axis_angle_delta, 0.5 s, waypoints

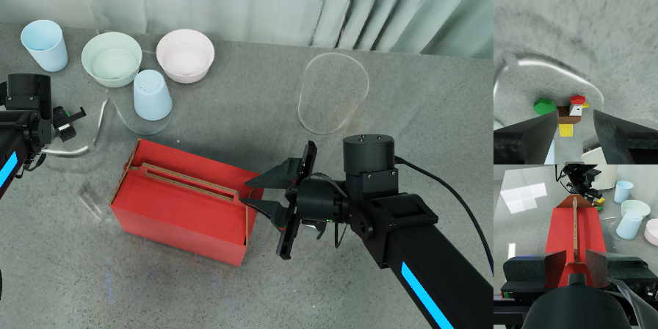R 401 -58 220, 27 82 -50, 95 -31 0, 26. L 580 316 45, 43 23 -87, -48 87 -1, 40. Camera 168 6 853, 40 -9 -91, -2 -100 8

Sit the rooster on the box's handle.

right position: 0.0 0.0 0.0; rotation: -0.36 0.46 -0.81 0.1; gripper: 2.6
left position: 1.2 0.8 -3.0; rotation: -0.07 1.00 0.04 0.3; gripper: 4.1
